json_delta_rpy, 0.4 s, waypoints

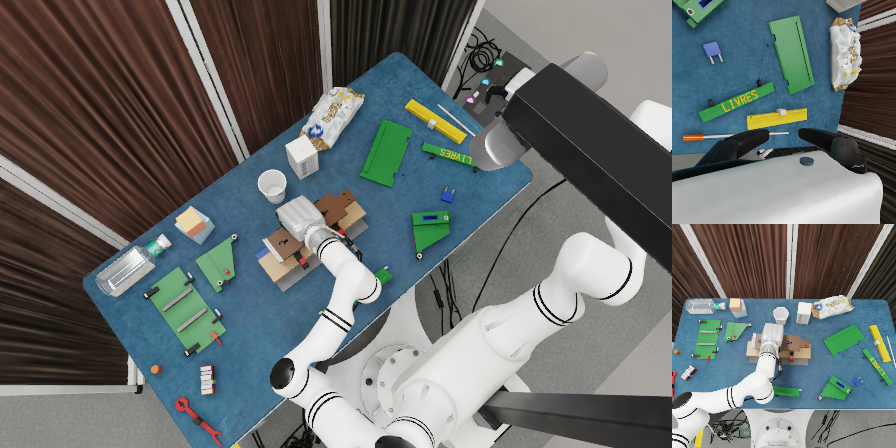R 377 -464 278, 44 28 -86, 86 16 49, 28, tips -10 75 129, -8 125 135, -15 88 81, -33 87 76, -52 92 73. L 471 13 131, -1 -17 -99, 100 -3 0, 71, tips -7 55 139, -7 143 147, 6 89 89, 23 90 84, 42 97 82. Camera 139 207 1201, 26 -21 -94, -64 -77 0

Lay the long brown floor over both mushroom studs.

{"right": {"rotation": {"roll": 0.0, "pitch": 0.0, "yaw": 0.1}, "grip": 0.32, "thumb": {"thumb_x": 0.0, "thumb_y": 0.2, "thumb_z": -0.1}}, "left": {"position": {"x": 4.1, "y": -16.5, "z": -12.7}, "rotation": {"roll": 0.0, "pitch": 0.0, "yaw": -0.1}, "grip": 0.23, "thumb": {"thumb_x": 0.0, "thumb_y": -0.6, "thumb_z": 0.0}, "middle": {"middle_x": 0.0, "middle_y": 0.0, "middle_z": 0.1}}}
